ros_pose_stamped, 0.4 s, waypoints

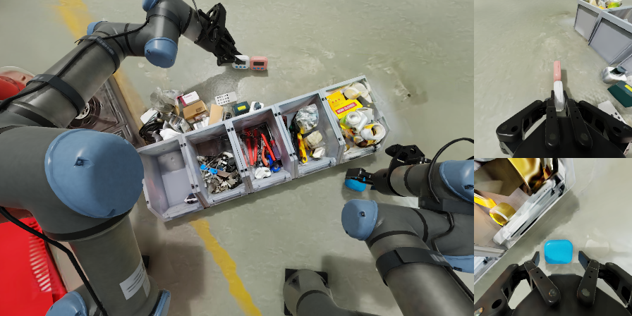R 378 -472 27, 0 0 -100, -34 -94 0, 84. L 803 -28 51, 0 -71 -70, -100 0 0, 20. Camera 348 -75 653, 13 4 -99, 7 -100 -4
right_pose: {position: {x: 0.3781, y: -0.4715, z: 0.0266}, orientation: {x: -0.985, y: 0.174, z: 0.000, w: 0.001}}
right_gripper: {position: 0.0836}
left_pose: {position: {x: 0.8030, y: -0.0278, z: 0.0510}, orientation: {x: 0.652, y: -0.653, z: 0.273, w: 0.270}}
left_gripper: {position: 0.0196}

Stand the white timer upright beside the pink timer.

right_pose: {position: {x: 0.3783, y: -0.4715, z: 0.0109}, orientation: {x: -0.986, y: 0.169, z: 0.001, w: 0.001}}
right_gripper: {position: 0.0437}
left_pose: {position: {x: 0.8035, y: -0.0279, z: 0.0477}, orientation: {x: 0.654, y: -0.654, z: 0.270, w: 0.267}}
left_gripper: {position: 0.0423}
